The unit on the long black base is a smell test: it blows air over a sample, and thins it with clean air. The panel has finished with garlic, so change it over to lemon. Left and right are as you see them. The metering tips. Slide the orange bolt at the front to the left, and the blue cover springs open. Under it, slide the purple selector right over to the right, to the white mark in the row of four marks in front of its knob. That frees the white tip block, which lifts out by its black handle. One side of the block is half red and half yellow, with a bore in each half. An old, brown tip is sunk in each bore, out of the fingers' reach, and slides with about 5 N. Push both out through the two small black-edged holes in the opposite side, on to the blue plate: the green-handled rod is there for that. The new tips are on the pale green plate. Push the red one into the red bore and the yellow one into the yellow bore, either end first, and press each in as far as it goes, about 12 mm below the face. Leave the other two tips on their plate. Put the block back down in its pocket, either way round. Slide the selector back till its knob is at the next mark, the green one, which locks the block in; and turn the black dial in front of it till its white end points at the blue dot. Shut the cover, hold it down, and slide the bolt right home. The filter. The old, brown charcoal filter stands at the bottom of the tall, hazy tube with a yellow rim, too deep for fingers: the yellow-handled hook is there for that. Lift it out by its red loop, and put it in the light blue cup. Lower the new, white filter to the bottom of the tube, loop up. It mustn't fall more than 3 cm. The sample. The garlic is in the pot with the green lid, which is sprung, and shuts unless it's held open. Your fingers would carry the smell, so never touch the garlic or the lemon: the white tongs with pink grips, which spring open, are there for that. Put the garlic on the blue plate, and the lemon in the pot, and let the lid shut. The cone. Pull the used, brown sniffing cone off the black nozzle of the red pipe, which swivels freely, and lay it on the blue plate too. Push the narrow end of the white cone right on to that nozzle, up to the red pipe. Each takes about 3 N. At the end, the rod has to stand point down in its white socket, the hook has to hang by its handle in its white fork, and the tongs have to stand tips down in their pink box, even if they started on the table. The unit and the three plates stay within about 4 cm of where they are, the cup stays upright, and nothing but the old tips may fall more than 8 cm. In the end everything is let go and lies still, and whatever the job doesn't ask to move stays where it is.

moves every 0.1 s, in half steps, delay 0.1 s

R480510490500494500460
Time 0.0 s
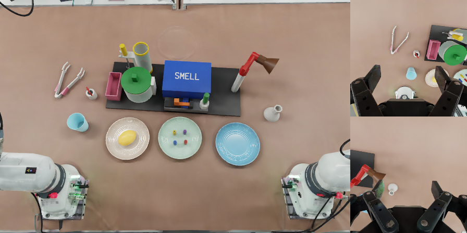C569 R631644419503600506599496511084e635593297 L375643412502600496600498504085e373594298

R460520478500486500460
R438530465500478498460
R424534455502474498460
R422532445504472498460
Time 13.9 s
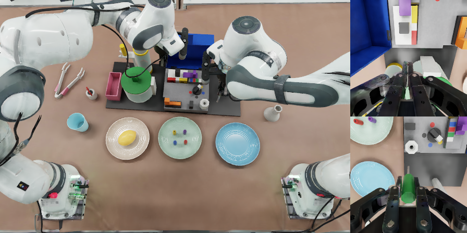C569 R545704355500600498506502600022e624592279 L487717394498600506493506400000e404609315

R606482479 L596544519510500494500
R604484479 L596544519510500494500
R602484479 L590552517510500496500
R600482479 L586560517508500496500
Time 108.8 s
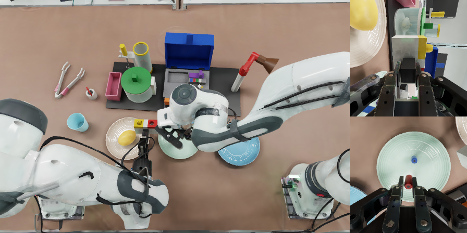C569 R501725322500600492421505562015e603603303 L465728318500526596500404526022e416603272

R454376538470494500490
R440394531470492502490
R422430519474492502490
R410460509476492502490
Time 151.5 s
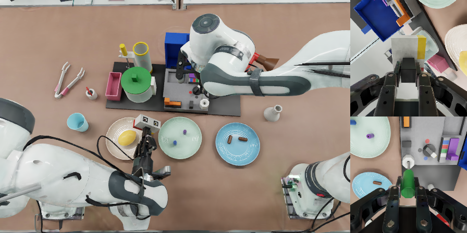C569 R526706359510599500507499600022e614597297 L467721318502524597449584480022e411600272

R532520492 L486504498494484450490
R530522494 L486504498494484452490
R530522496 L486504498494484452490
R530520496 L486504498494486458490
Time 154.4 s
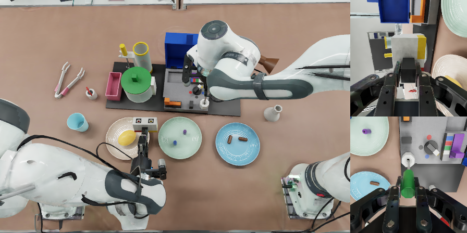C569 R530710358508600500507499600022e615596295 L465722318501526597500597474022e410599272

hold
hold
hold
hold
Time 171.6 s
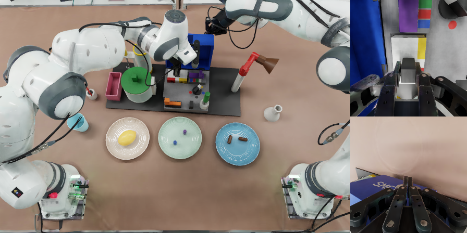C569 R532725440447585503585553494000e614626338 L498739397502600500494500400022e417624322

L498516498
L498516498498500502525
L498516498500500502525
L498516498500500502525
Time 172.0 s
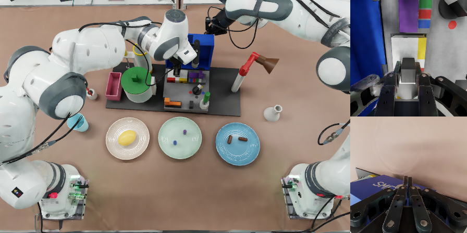C569 R532725440447585503585553494000e614626338 L498739397502600499494499400029e417624322

L500512500500500500518
L502502502502500500507
L506490506
L506486508
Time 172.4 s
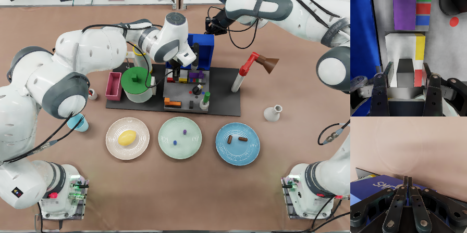C569 R532725440447585503585553494000e614626338 L497743396500600497494497400047e418626323

L506486508
L506486506
L506488506
L506488506
L504488504
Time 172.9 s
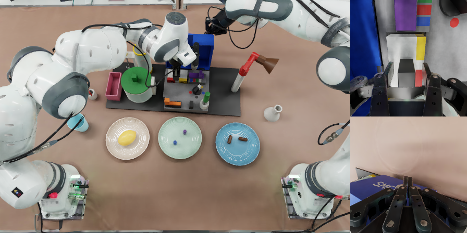C569 R532725440447585503585553494000e614626338 L497742396501600498494498400047e418626323

L514460500
L524432498
L542412492
L554402486
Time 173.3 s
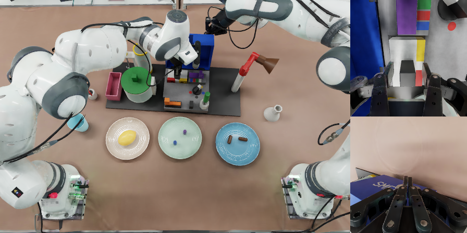C569 R532725440447585503585553494000e614626338 L500738396502600497493497400047e418625322

L558422481
L558446479
L540470484504518502500
L522488494504540502500
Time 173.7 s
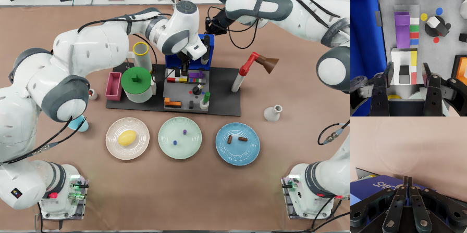C569 R532725440447585503585553494000e614626338 L509728393502600497490497401047e420625321

L508498504506582500500
L500500514508614500500
L496498516508634500500
L496496516510642500500
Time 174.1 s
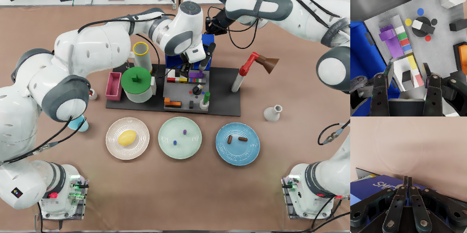C569 R532725440447585503585553494000e614626338 L510728392503600496443498418047e419626322

L498494514510646500500
L500494512510648500500
L500494508508626500500
L500496508508604500500
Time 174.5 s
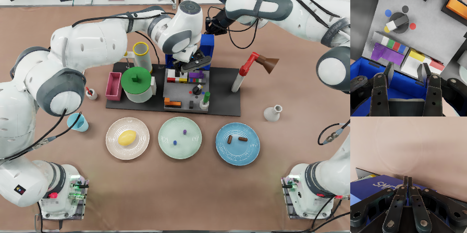C569 R532725440447585503585553494000e614626338 L510728392502600496402501478047e417627325

L524502514518566502534
L546508518528536504534
L562520519532516504534
L570528517532508502522
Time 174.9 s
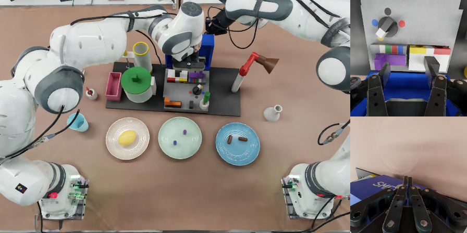C569 R532725440447585503585553494000e614626338 L512729393501600501400501505069e417628326

L558528519526502502511
L540530520522500500500
L526528524518498500500
L516524524516498500500
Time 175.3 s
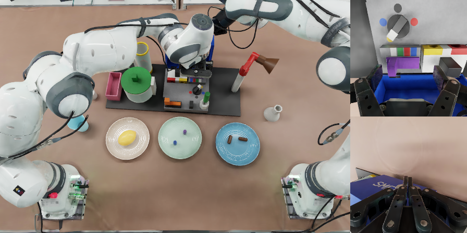C569 R532725440447585503585553494000e614626338 L518734393501600508400500508080e421632325

L512516520514498500500
L514510516514498500500
L514508514512498500500
L516510514512498500500
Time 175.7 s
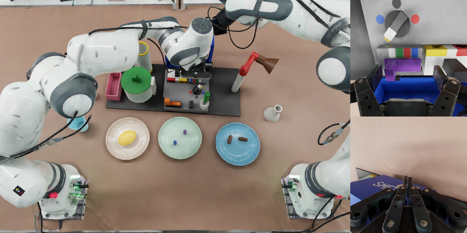C569 R532725440447585503585553494000e614626338 L518738394501600508400500508080e422634326

L516512514512498500500
L516512514514498500500
L516506514514498500500
L514500514514498500500
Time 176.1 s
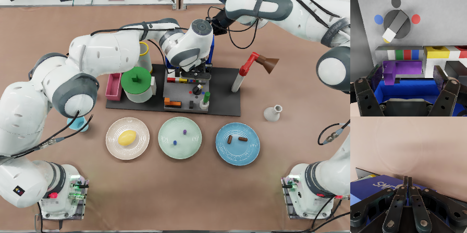C569 R532725440447585503585553494000e614626338 L518740394501600508400500508080e423635326

L514496512514498500500
L514492514514498500500
L514492514514498500500
L512494512512498500500
L512494512512498500500
L512494512512498500500
L512494512512498500500
L512494512512498500500
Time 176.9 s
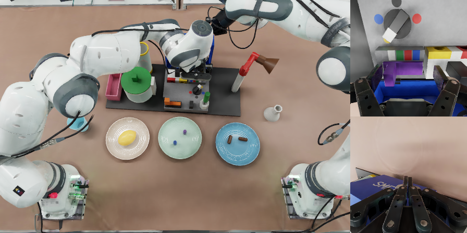C569 R532725440447585503585553494000e614626338 L519740395501600510400500508080e423635326

L510494508510498500500
L508496504508498500500
L504498504
L500498504502500500460
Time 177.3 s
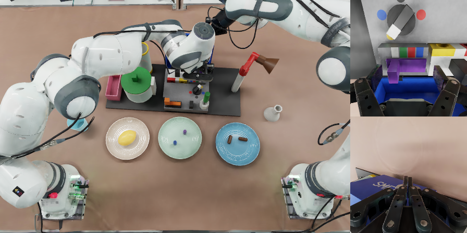C569 R532725440447585503585553494000e614626338 L520740395501599513400500507080e424635326

L498498504502500500460
L498498504502500500460
L498498504502500500464
L496500502502500500478
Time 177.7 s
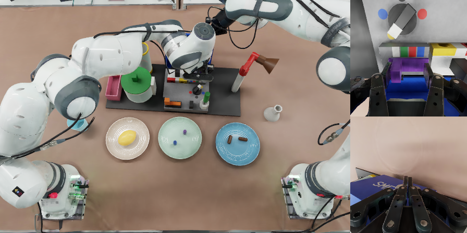C569 R532725440447585503585553494000e614626338 L521740395502599513400501507040e424635326

L494502502500500502490
L492502502
L492502502
L492502502
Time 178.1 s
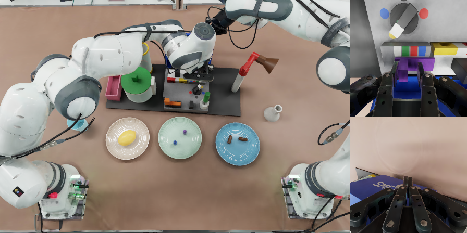C569 R532725440447585503585553494000e614626338 L521740396502599514400501507030e424636325

L492502502
L492502502
L492502502
L492502502
L494500500
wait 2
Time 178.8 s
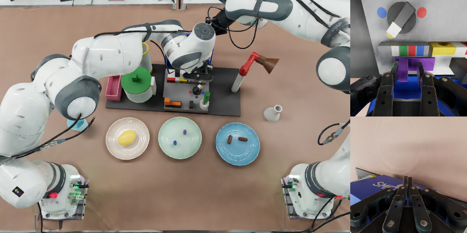C569 R532725440447585503585553494000e614626338 L520740396501599514400500507030e424636326

hold
hold
L498498498500500500516
L500498498500500500516
L500498498500500500516
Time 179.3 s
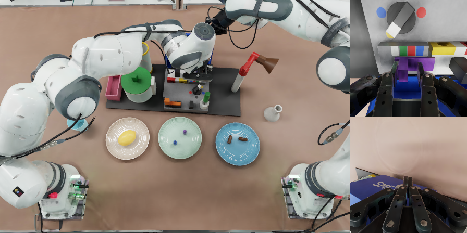C569 R532725440447585503585553494000e614626338 L520740396500599514400499507041e424636326

L502498498500500498505
L504498498
L506498496
L506498496
L508498494
L508498494
L508498494
L508498494
L506466482496500496489
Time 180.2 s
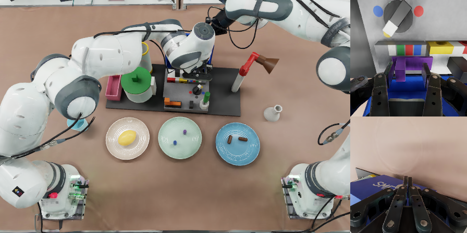C569 R532725440447585503585553494000e614626338 L519740396500599514400499507046e423635326

L506434468490500494489
L503428440480500492490
L495432414470500488500
L489450402466502488500
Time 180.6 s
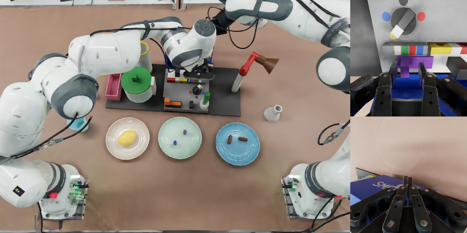C569 R532725440447585503585553494000e614626338 L521733392503600509400502505036e422633325

L481468398464504488500
L479482420472482492500
L480488444480458496500
L484490462484414500500
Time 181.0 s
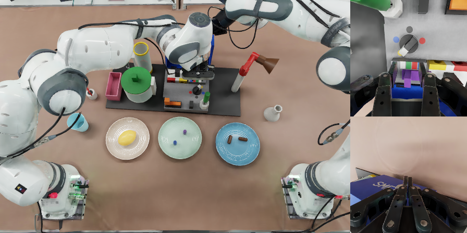C569 R532725440447585503585553494000e614626338 L520731383507600496400507498036e418629325

L488490470484380504500
L490488476486358506500
L494488480486350506500
L496486480486346506500
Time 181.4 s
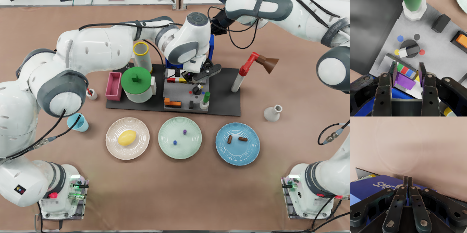C569 R532725440447585503585553494000e614626338 L519731381506600494423501436036e419628324

L496484482488346506500
L496486486488344506500
L496486488488344506500
L496486488488342504500
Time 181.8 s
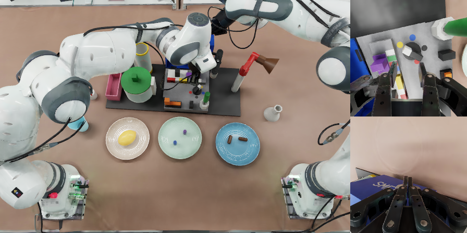C569 R532725440447585503585553494000e614626338 L520731381506600494503494400036e422627320

L496488488488342504500
L496488488490366502500
L494488488490390502500
L498500486494432498500
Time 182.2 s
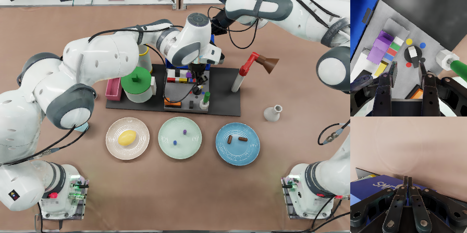C569 R532725440447585503585553494000e614626338 L520731381506600494561492421036e424626317

L502514484496462496500
L504526482496482494500
L508536480496488494500
L510540484496492494500
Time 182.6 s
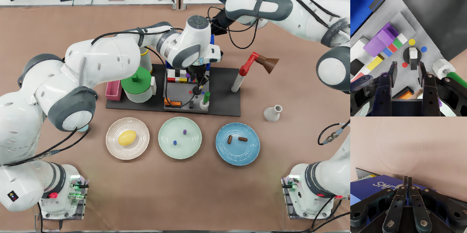C569 R532725440447585503585553494000e614626338 L520734379506600494571492430036e425627317

L512540486498494494500
L512530488498494494500
L512526490498494494500
L510520490498494494500
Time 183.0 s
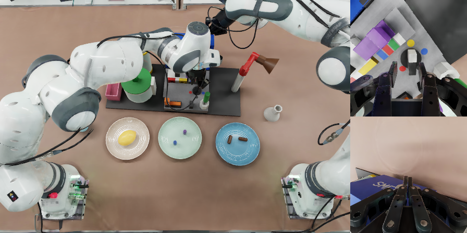C569 R532725440447585503585553494000e614626338 L520739378505600494572492431036e426628317

L510518492498496494500
L508512494498496494500
L510514494498496494500
L510514494498496494500
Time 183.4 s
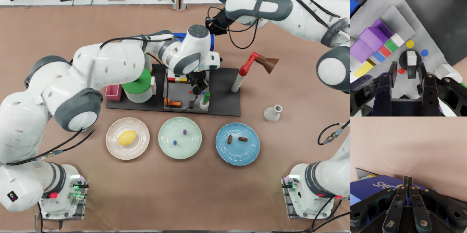C569 R532725440447585503585553494000e614626338 L521742378505600494572492431036e427630317

L512518492500496494500
L512514492500496494500
L510510494500496494500
L508504496498494494500
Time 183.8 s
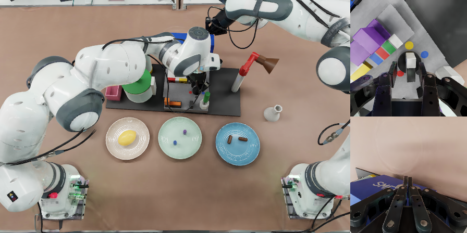C569 R532725440447585503585553494000e614626338 L521744377506600494572492431036e427630317

L506500498498494494500
L506500498498494494500
L506498498498494494500
L506498496498494494500
L506498496498496494500
L506498496498496494500
L506498496498496494500
L506498496498496494500
L506498496498496494500
L504500498500496496500
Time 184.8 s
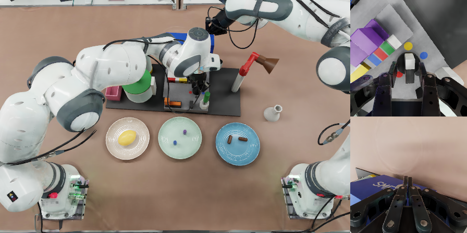C569 R532725440447585503585553494000e614626338 L522744377507600493573490432036e428630317

hold
L498500496
L498498496
L498498496
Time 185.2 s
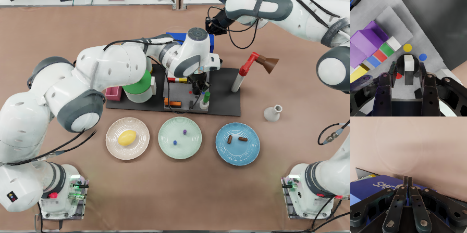C569 R532725440447585503585553494000e614626338 L522744378508600494573490432036e428630317

L498498496
L498498496
L498498496
L498498496
L496496496
L496496498
